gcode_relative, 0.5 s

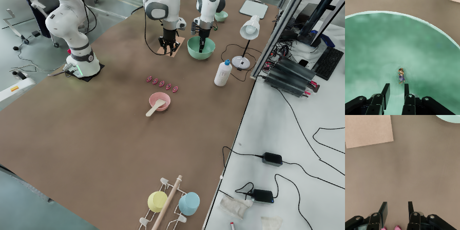R 430 -240 133, 0 0 -100, 100 2 0, 37. L 567 17 48, 2 -2 -100, -34 94 -3, 26. Camera 861 -1142 883, -21 53 -82, 89 45 6

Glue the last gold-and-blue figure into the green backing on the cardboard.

T1 G91 G1 X0.0 Y0.0 Z0.0 A0.0 B0.0 C0.0 S37.0
T2 G91 G1 X-0.6 Y-0.2 Z-0.4 A0.0 B-0.2 C0.1 S31.0
